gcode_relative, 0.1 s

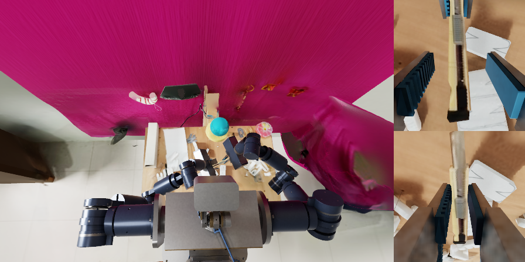R 293 -123 66, -12 31 -94, -94 -35 1, 15. L 268 -63 80, 17 -50 -85, -94 -33 0, 44. Camera 19 52 1276, 36 -1 -93, -3 -100 1

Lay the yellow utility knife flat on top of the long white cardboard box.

T1 G91 G1 X0.0 Y0.0 Z0.0 A0.0 B0.0 C0.0 S0.0
T2 G91 G1 X0.4 Y-1.7 Z-3.8 A0.0 B0.0 C0.0 S44.4
